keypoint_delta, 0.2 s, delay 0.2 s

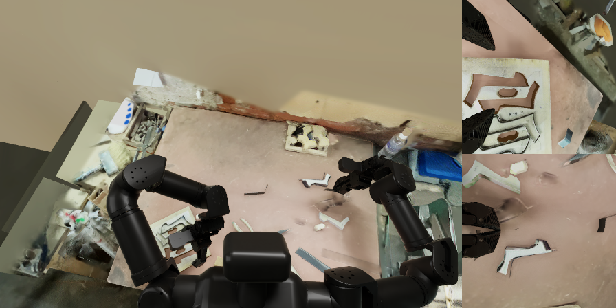R 435 1091 448, -34 94 5, 16 0 99, 2. L -186 1115 192, -42 88 -21, -44 0 90, 90. Camera 1176, -1 87 50, 100 1 0

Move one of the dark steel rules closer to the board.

R441502481501500505499500496 L500500500502500496499500504
